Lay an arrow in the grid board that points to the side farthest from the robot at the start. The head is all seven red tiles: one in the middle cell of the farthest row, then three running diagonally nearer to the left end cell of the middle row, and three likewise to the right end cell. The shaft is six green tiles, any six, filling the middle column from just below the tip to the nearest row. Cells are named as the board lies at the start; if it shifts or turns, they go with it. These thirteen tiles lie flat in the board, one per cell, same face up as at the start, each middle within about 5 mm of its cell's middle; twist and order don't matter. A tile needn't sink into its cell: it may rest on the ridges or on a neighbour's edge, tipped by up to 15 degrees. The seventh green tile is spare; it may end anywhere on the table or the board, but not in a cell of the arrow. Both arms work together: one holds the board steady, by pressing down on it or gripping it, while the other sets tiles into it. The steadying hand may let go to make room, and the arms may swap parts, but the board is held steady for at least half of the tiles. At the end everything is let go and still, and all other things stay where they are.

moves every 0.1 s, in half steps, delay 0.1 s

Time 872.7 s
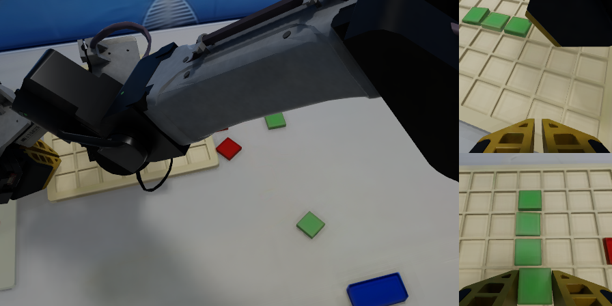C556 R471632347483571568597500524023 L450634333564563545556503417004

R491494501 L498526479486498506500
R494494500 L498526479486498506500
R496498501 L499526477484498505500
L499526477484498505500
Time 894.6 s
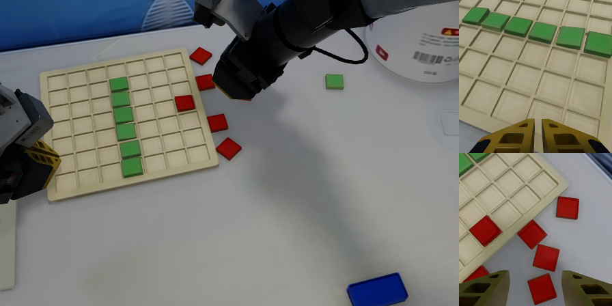C556 R503627363451582529547497588038 L450634333564563545556503417004

R509528492499452504500 L499526477484498505500
R505536476492470504500 L499526477484500505500
R505524478494484505500 L498526479486498506500
R507512485494492505500 L498526479486498506500
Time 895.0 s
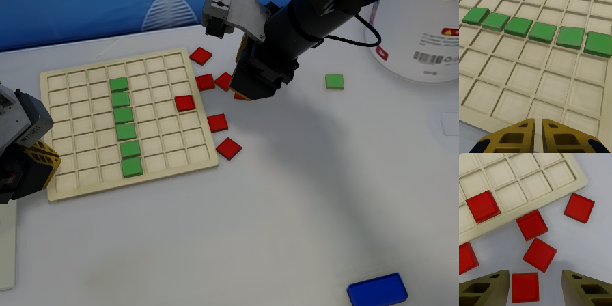C556 R506632365445582514520496598039 L450634333564563545556503417004

R510510488495496503500 L498526479484498505500
R510510488493498502500 L498526479486498506500
R512510489493500502500 L498526479486498506500
R511510491493500502500 L498526479486498506500
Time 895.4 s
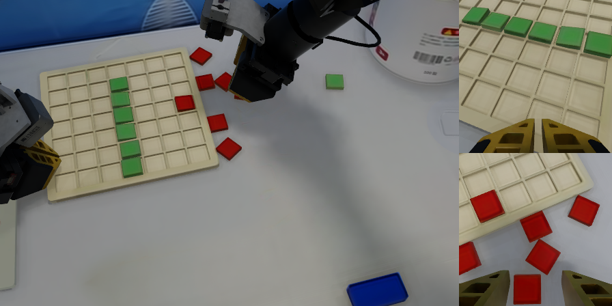C556 R505632364444582513517496598039 L450634333564563545556503417004

R510510488493500502500 L499526477484498505500
R507510490 L499526477484500505500
R504506493 L498526479486500506500
R501502496 L498526479486498506500
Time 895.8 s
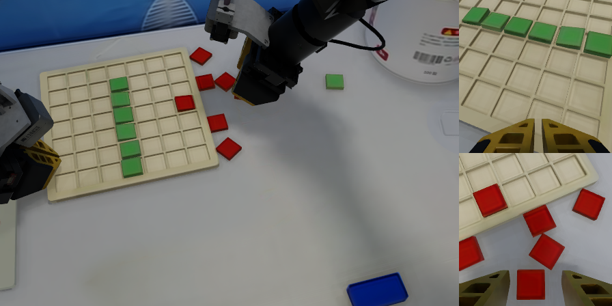C556 R506633363443582512517498598039 L450634333564563545556503417004

L498526479486498506500
L498526479484498505500
L498526479486498506500
L498526479486498506500
R503510499499500497500 L498526479486498506500
R506520495497498497500 L499526477486500506500
R506528495495498496500 L499526477484498505500
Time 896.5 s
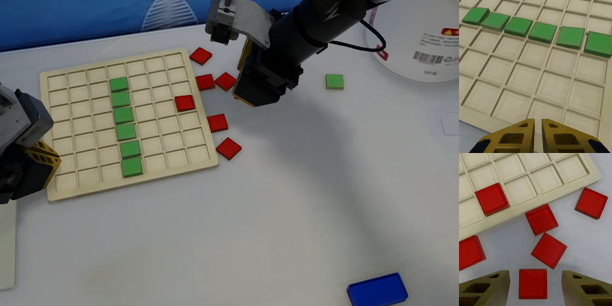C556 R506633363443582511517499599039 L450634333564563545556503417004

R506530494493500496500 L498526479486498506500
R503520497 L498526479486498506500
R501508498 L498526479486498506500
L499526477486498506500
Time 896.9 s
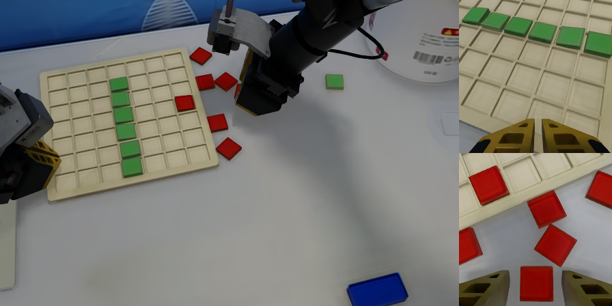C556 R507637362445583508517502599039 L450634333564563545556503417004

L499526477484498505500
L499526477484498505500
L498526479486498506500
L498526479486498506500
L498526479486498506500
R500502500500500500462 L499526477484500505500
R500502500500500500462 L499526477484498505500
R500502500500500500478 L498526479486498506500
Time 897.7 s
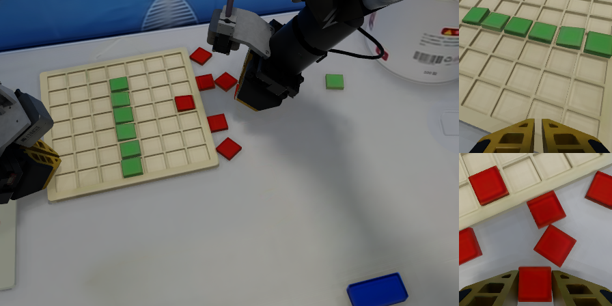C556 R507637362444583508517502599023 L450634333564563545556503417004

R500502500500500500478 L498526479486498506500
R500502500500500500478 L498526479486498506500
R495458509509500505490 L499526477486498506500
R488412517519498512490 L499526477484498505500
R458402527523490513490 L499526477484500505500
R428396536527482515490 L498526479486500506500
R387414538521470513490 L498526479486498506500
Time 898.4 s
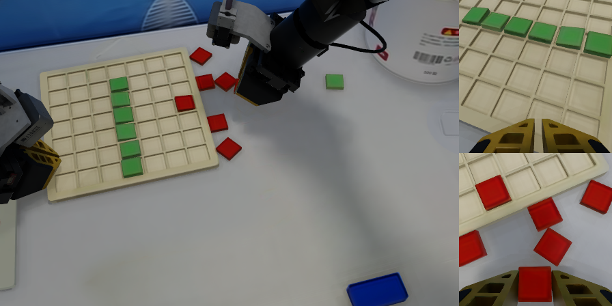C556 R506632363443582510516499599023 L450634333564563545556503417004

R354442524515456507490 L498526479486498506500
R352474512508452502490 L498526479484498505500
R362484507506452502490 L499526477484498505500
R385474512509460505490 L498526479486500506500
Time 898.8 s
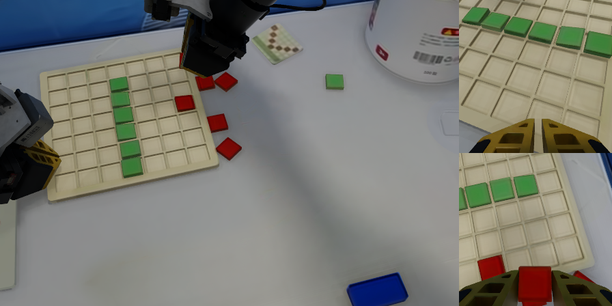C556 R489627367442581502499497600023 L450634333564563545556503417004

R397466514512464510490 L498526479486498506500
R424472510512474510490 L498526479486498506500
R442482505508480507490 L498526479484498505500
R471510491502486501490 L499526477484498505500
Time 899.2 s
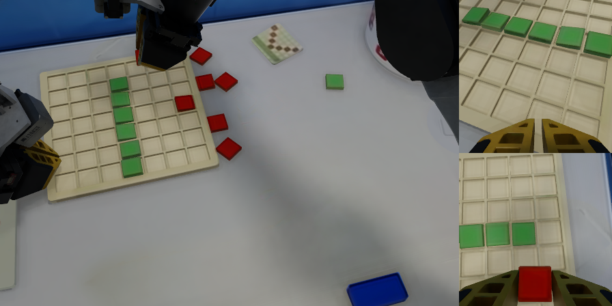C556 R473627369443582491481498598023 L450634333564563545556503417004

R486530485496490499490 L498526479486500506500
R492522487498492499490 L498526479486500506500
R489508488 L498526479486498506500
R488496490 L498526479486498506500
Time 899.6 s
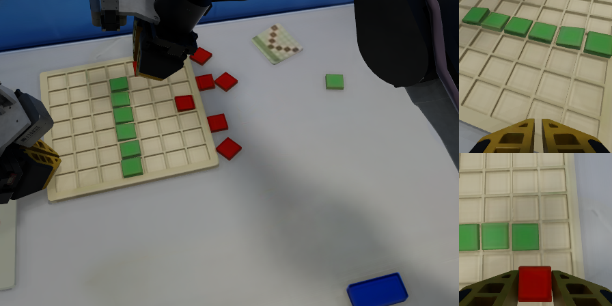C556 R472632368445583487478500598023 L450634333564563545556503417004

R488492490 L498526479484498505500
R488492490 L499526477484498505500
R488492490 L498526479486498506500
R490492491 L498526479486500506500
R492492493 L498526479486498506500
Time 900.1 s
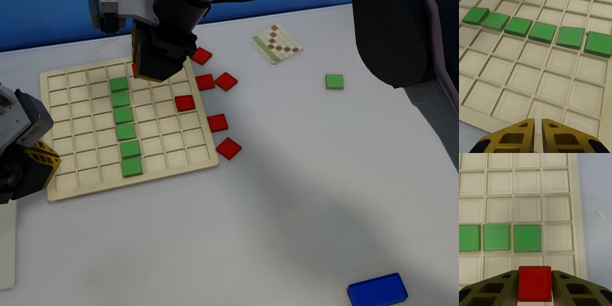C556 R472632368445583487477500597023 L450634333564563545556503417004

R494494498 L498526479486498506500
R497494501 L498526479484498505500
R499494502 L499526477484498505500
R499494502 L498526479486500506500
R499494502 L498526479486498506500
R499494502 L498526479486498506500
R499494502 L498526479484498505500
R499494502 L498526479486498506500
R499494502 L498526479486500506500
R499494502 L498526479486498506500
R499494502 L498526479486498506500
R499494502 L498526479484498505500
R499494502 L499526477484498505500
R499496502 L498526479486498506500
R499496502 L498526479486498506500
R499496502 L498526479486500506500
R499496502 L499526477484498505500
R498506499498500499505 L498526479486498506500
R495518494497500497500 L498526479486498506500
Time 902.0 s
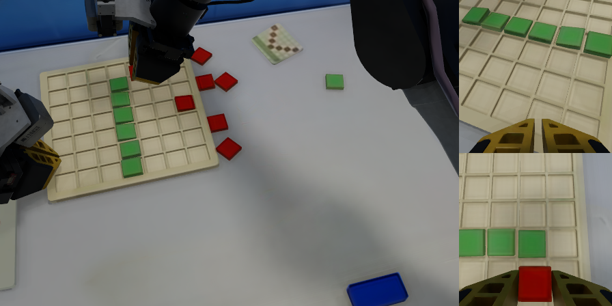C556 R471632367445582486475500597023 L450634333564563545556503417004

R495516494 L498526479486498506500
R497516495 L499526477486498506500
R497516497 L499526477484500505500
R499516497 L499526477484498505500
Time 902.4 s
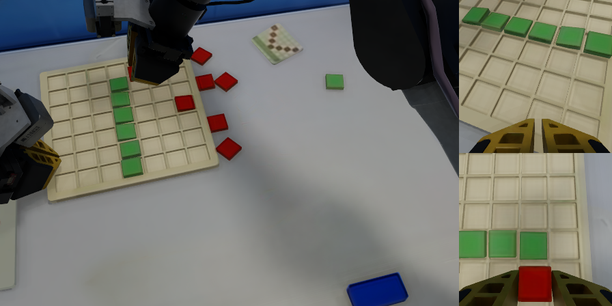C556 R471632366445582486475500597023 L450634333564563545556503417004

R498516499 L498526479486498506500
R499516497 L498526479486498506500
R498516499 L498526479486498506500
R501518498 L498526479486500506500
R501516498 L499526477484498505500
R503510499 L498526479486498506500
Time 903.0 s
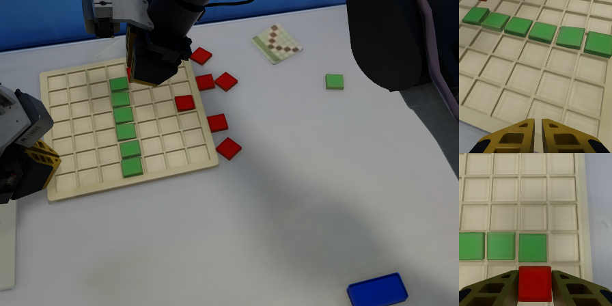C556 R470633366445582485475500597023 L450634333564563545556503417004

L498526479486498506500
L498526479486498506500
L499526477486498506500
R500500500500500500514 L499526477484498505500
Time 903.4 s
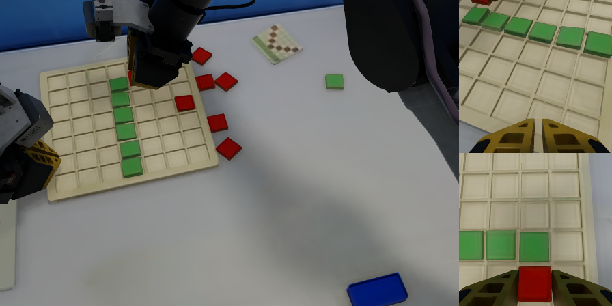C556 R471634366446583485475502597023 L450634333564563545556503417004

R500500500500500500511 L499526477484500505500
R500500500500500500505 L498526479486500506500
L498526479486498506500
L498526479486498506500
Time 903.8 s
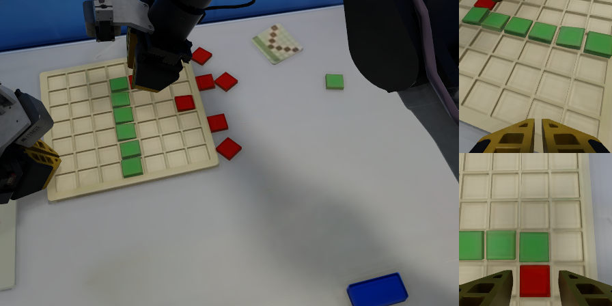C556 R471634366446583485475502597034 L450634333564563545556503417004

L498526479484498505500
R496458505506500506500 L498526479486498506500
R493416508513500512500 L498526479486498506500
R510416495516492509500 L498526479486498506500
R527416481518482503500 L499526477484498505500
R563430453521464494500 L499526477484498505500
R592456433525450487500 L498526479486498506500
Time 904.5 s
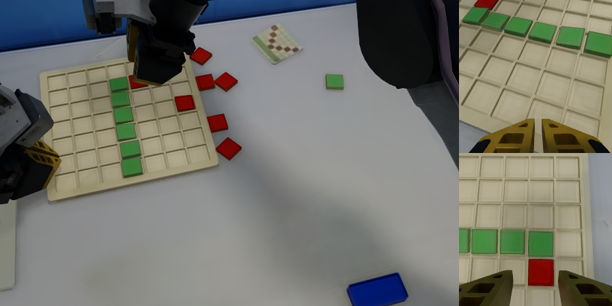C556 R473628364447583484471500596034 L450634333564563545556503417004

R610474423531440482500 L498526479486498506500
R614480423535436482500 L498526479486500506500
R607480433538438485500 L499526477486498506500
R599480437540440487500 L498526479486498506500
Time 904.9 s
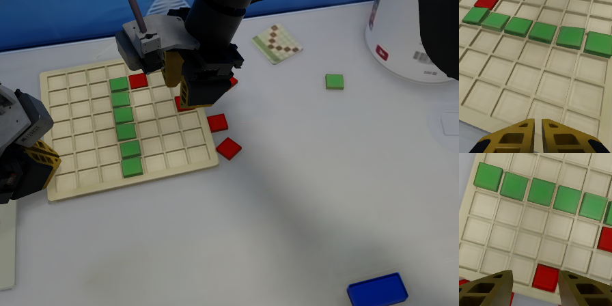C556 R487627352460589479450498586034 L450634333564563545556503417004

R579504447528450486500 L498526479484498505500
R564528457517460485500 L499526477484498505500
R544542474507474485500 L498526479486498506500
R533542481500484487500 L498526479486498506500
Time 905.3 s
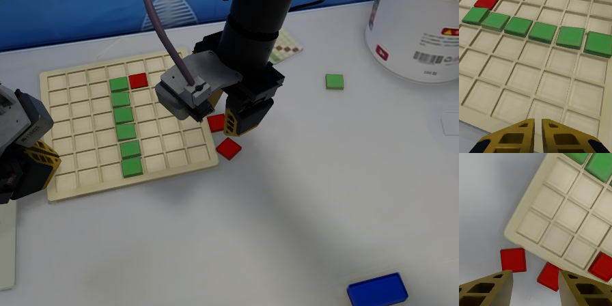C556 R500628342473594480430494571034 L450634333564563545556503417004

R519524491500492494500 L498526479486498506500
R518522491498494493500 L499526477484498505500
R516518490499496496500 L499526477484498505500
R513514492 L498526479486500506500
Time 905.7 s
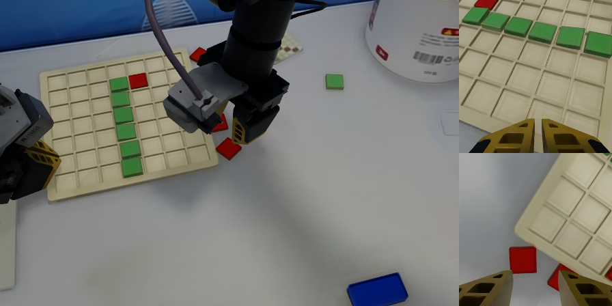C556 R502632341477595479426497567034 L450634333564563545556503417004

R514514490 L498526479486500506500
R513512492 L498526479486498506500
R510508495 L498526479486498506500
R505502497 L498526479484498505500
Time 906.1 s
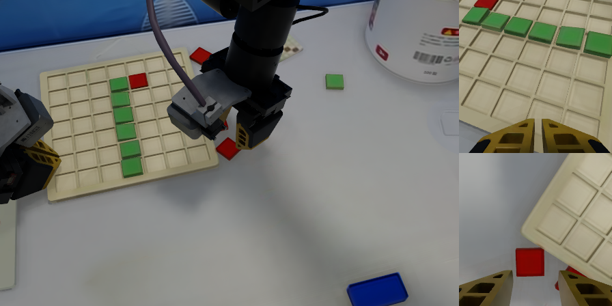C556 R504633340479595479425498566034 L450634333564563545556503417004

L499526477484498505500
L498526479486498506500
R499496502 L498526479486500506500
R499494502 L498526479486498506500
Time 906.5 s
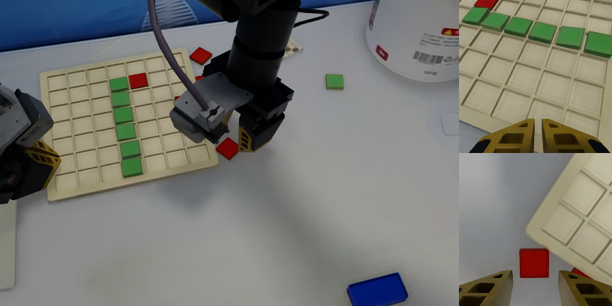C556 R504634340479595478425499566033 L450634333564563545556503417004

R499496502 L498526479486498506500
R499494502 L498526479484498505500
R499496502 L499526477484498505500
R499496502 L498526479486498506500
R499496502 L498526479486498506500
R499496502 L498526479486498506500
R499496502 L499526477484500505500
R499496502 L499526477484500505500
R499496502 L498526479486498506500
R499496502 L498526479486498506500
R499496502 L498526479486498506500
R500496500 L498526479486498506500
L498526479486498506500
L499526477484498505500
L499526477484498505500
R498500499 L498526479486500506500
R496502499 L498526479486498506500
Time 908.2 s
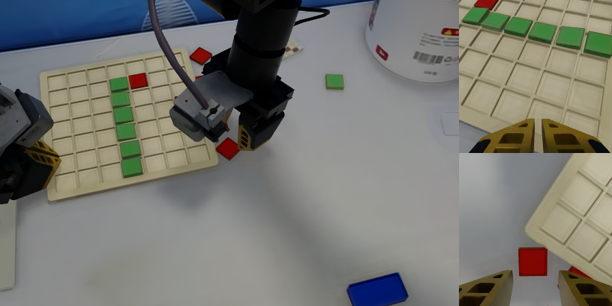C556 R504633340479595479425498566033 L450634333564563545556503417004

R499508497497500497500 L498526479486498506500
R499514496495500496500 L498526479484498505500
R501524496494500494500 L499526477484498505500
R502534494492500493500 L498526479486498506500
R502532494492500493500 L498526479486500506500
R502532494492500493500 L498526479486500506500
R501528496494500494500 L498526479486498506500
R499526496494500494500 L498526479486498506500
R501526496494500494500 L498526479484498505500
R499526496494500494500 L499526477484498505500
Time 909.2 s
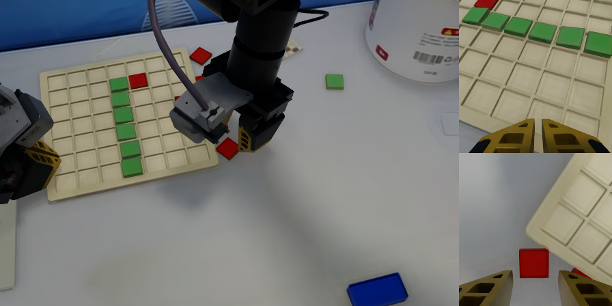C556 R504635339480595478425499566033 L450634333564563545556503417004

R499520497 L498526479486498506500
R496508501 L498526479486500506500
R496500501 L498526479486500506500
L498526479486498506500
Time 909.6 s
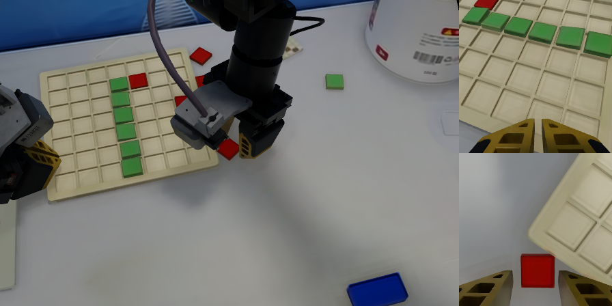C556 R505637339482595476425502566033 L450634333564563545556503417004

L498526479486498506500
L498526479484498505500
L498526479484498505500
L498526479486498506500
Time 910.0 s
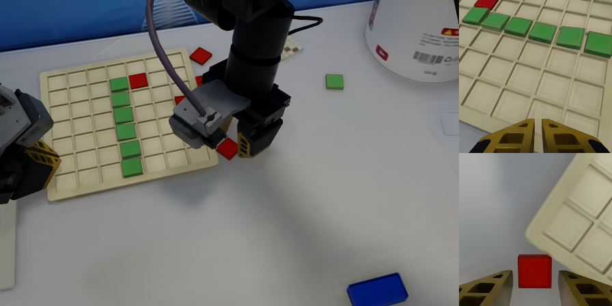C556 R504637339482595476425502566033 L450634333564563545556503417004

R500500500500500500467 L498526479486500506500
R500500500500500500467 L498526479486498506500
R500500500500500500479 L498526479486498506500
R500500500500500500479 L498526479484498505500
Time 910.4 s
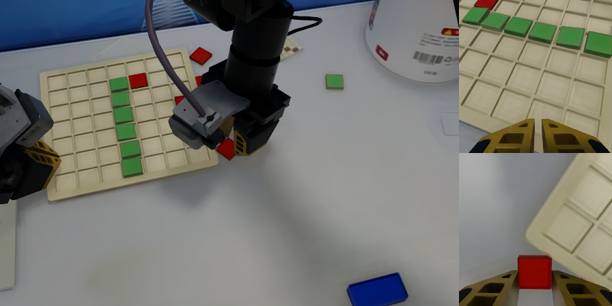C556 R504637339482595476424502566023 L450634333564563545556503417004

R500500500500500500479 L499526477484498505500
R496464507508500507490 L498526479486498506500
R489430513514500515490 L498526479486500506500
R465418537517514518490 L498526479486498506500
R440410563520526523490 L498526479486498506500
R416432587512554516490 L498526479484498505500
R408458593498576508490 L498526479486498506500
